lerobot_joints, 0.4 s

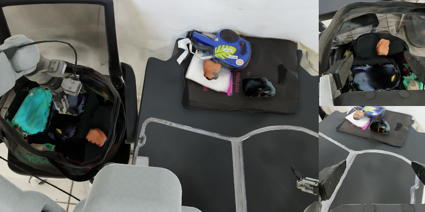R joints -131 51 109 121 49 -34 -55, 299 -437 223, 73 33 -60, 41 -91 -1, 100. L joints 102 40 -49 -97 -55 -3 57, 432 261 149, -2 -36 -93, -99 13 -3, 81. Camera -70 -55 1390, 39 5 -92, 12 -99 0
{"right_j1.pos": -130.6, "right_j2.pos": 51.3, "right_j3.pos": 108.8, "right_j4.pos": 121.4, "right_j5.pos": 49.1, "right_j6.pos": -34.1, "right_j7.pos": -55.0, "right_grip.pos": 100, "left_j1.pos": 102.3, "left_j2.pos": 40.4, "left_j3.pos": -48.8, "left_j4.pos": -97.2, "left_j5.pos": -54.8, "left_j6.pos": -2.5, "left_j7.pos": 56.7, "left_grip.pos": 81}

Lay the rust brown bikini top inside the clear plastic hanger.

{"right_j1.pos": -130.6, "right_j2.pos": 51.3, "right_j3.pos": 108.8, "right_j4.pos": 121.4, "right_j5.pos": 49.1, "right_j6.pos": -34.1, "right_j7.pos": -55.0, "right_grip.pos": 100, "left_j1.pos": 108.4, "left_j2.pos": 38.5, "left_j3.pos": -47.6, "left_j4.pos": -97.0, "left_j5.pos": -46.5, "left_j6.pos": -9.3, "left_j7.pos": 52.5, "left_grip.pos": 80}
